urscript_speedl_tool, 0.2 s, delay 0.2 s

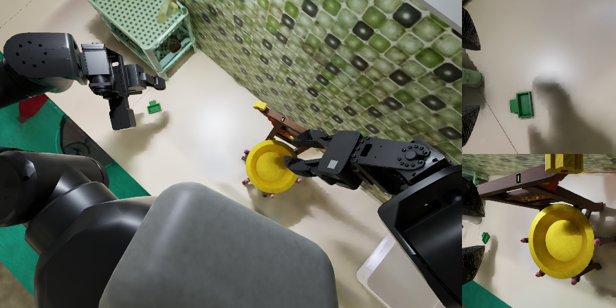R 130 517 89, -44 86 26, -51 1 -86, 33. L -247 716 312, 11 97 22, -98 14 -11, 63. Camera 851, 0 99 15, 100 0 0

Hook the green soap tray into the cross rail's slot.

speedl(in_tool([0.000, 0.000, 0.000, 0.00, 0.00, 0.00]), a=5) # right
rq_move(161) # right
speedl(in_tool([0.041, 0.047, 0.090, -0.26, -0.16, -0.25]), a=5) # left
rq_move(84) # left
